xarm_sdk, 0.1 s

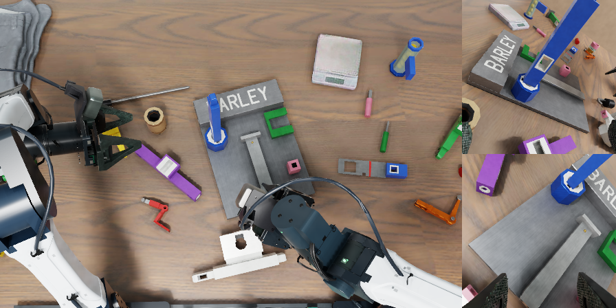R 216 -20 108, 60 46 -66, 79 -45 41, 47. L 340 226 140, 23 -94 -26, -80 -33 50, 90. Camera 22 38 925, 33 0 -95, 0 -100 0
right.set_servo_cartesian([215.9, -20.0, 108.4, 147.7, -39.2, 82.2])
right.set_gripper_position(442)
left.set_servo_cartesian([339.9, 225.8, 139.9, 117.2, -55.7, -9.4])
left.set_gripper_position(840)

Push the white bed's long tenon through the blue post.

right.set_servo_cartesian([185.7, -31.4, 98.0, 151.2, -32.9, 93.6])
right.set_gripper_position(447)
left.set_gripper_position(850)
